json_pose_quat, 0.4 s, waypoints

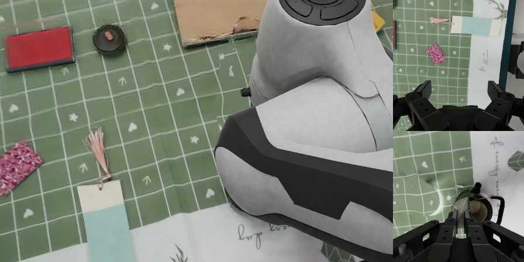R 320 -158 131, -2 -1 -100, -99 14 2, 8. L 334 248 312, 0 -2 -100, -100 -3 0, 85. Camera 120 10 783, 35 -10 -93, -29 -96 0
{"right": {"position": [0.320, -0.158, 0.131], "rotation": [0.010, 0.656, -0.754, -0.004], "gripper": 0.008}, "left": {"position": [0.334, 0.248, 0.312], "rotation": [0.007, 0.716, -0.698, 0.009], "gripper": 0.085}}

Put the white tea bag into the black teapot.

{"right": {"position": [0.306, -0.142, 0.121], "rotation": [0.002, 0.646, -0.763, 0.001], "gripper": 0.000}}
